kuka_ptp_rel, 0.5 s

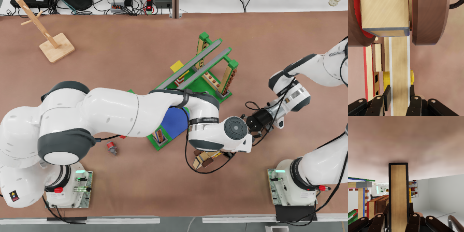R joints 6 21 0 -155 63 102 6, 170 -277 80, -54 81 -24, -83 -55 2, 32. L joints -64 39 -23 -91 21 130 -37, 108 -180 114, 3 -7 -100, -84 -54 1, 31. Camera -87 15 1036, 35 1 -94, -1 -100 -1

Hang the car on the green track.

R: PTP_REL {A1 0.19, A2 -0.07, A3 -0.15, A4 0.00, A5 0.00, A6 -0.01, A7 0.06}
R: GRIP(0.4)
L: PTP_REL {A1 0.14, A2 -0.41, A3 0.01, A4 -0.93, A5 0.01, A6 1.01, A7 -0.20}
L: GRIP(49.7)
